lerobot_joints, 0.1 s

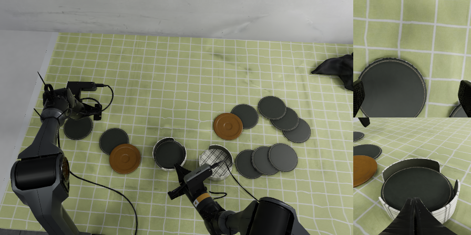R joints 68 118 -34 36 -63 -5, 255 44 45, 77 55 -32, 57 -82 -2, 0. L joints 13 113 -79 -5 47 13, 423 379 55, 25 2 -97, 4 -100 -1, 99. Camera 17 44 931, 43 1 -90, 5 -100 1
{"right_j1.pos": 67.7, "right_j2.pos": 118.3, "right_j3.pos": -34.2, "right_j4.pos": 35.6, "right_j5.pos": -63.2, "right_j6.pos": -5.3, "right_grip.pos": 0, "left_j1.pos": 13.5, "left_j2.pos": 112.5, "left_j3.pos": -78.9, "left_j4.pos": -5.2, "left_j5.pos": 46.5, "left_j6.pos": 13.4, "left_grip.pos": 99}

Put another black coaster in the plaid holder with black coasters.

{"right_j1.pos": 67.9, "right_j2.pos": 119.5, "right_j3.pos": -33.2, "right_j4.pos": 35.1, "right_j5.pos": -59.0, "right_j6.pos": -5.4, "right_grip.pos": 0, "left_j1.pos": 16.8, "left_j2.pos": 120.5, "left_j3.pos": -88.6, "left_j4.pos": -5.0, "left_j5.pos": 54.5, "left_j6.pos": 16.3, "left_grip.pos": 100}
